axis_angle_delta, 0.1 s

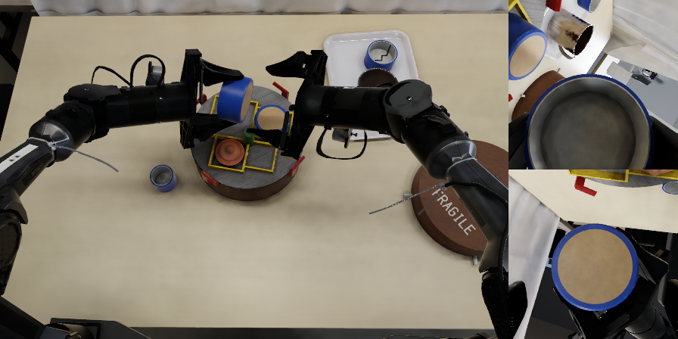R 366 -15 241, 33 81 -49, -94 25 -22, 99. L 388 44 216, 33 -88 -35, 53 -14 84, 76. Camera 8 -16 849, 37 3 -93, 3 -100 -1

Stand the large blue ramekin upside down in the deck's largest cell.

right position: 0.7 1.4 -0.9; rotation: 0.08 0.09 0.99 0.3; gripper: 10.0
left rotation: -0.35 0.86 0.36 0.1; gripper: 6.5
